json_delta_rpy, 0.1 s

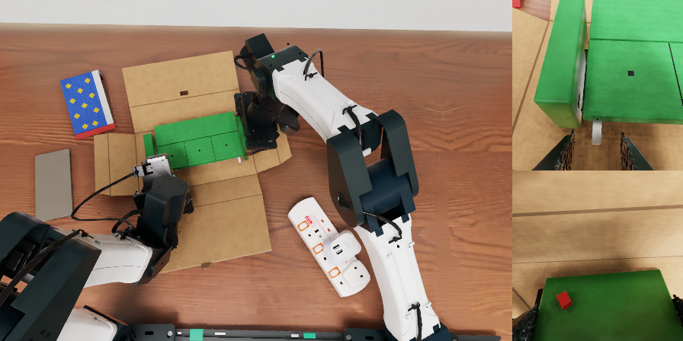R 427 35 46, -6 37 -93, -97 -24 -4, 87. L 317 202 37, 80 18 -58, 22 -97 1, 31. Camera 43 1 750, 39 1 -92, 2 -100 -1

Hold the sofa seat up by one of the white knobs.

{"right": {"position": {"x": 0.0, "y": 0.6, "z": -0.4}, "grip": 0.45}, "left": {"position": {"x": 0.4, "y": 0.0, "z": 0.0}}}
